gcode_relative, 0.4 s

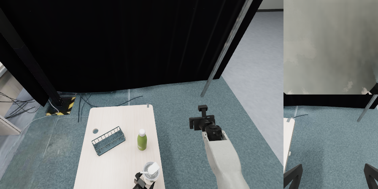R 604 -283 370, 78 -7 -62, 2 -99 14, 89. L 357 6 101, 73 -68 -11, -68 -73 0, 80. Base. Camera 158 59 1096, 66 0 -75, 0 -100 0

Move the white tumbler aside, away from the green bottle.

T1 G91 G1 X0.0 Y0.0 Z0.0 A0.0 B0.0 C0.0 S89.4
T2 G91 G1 X1.1 Y-0.7 Z-0.8 A-0.1 B-0.2 C0.0 S40.1
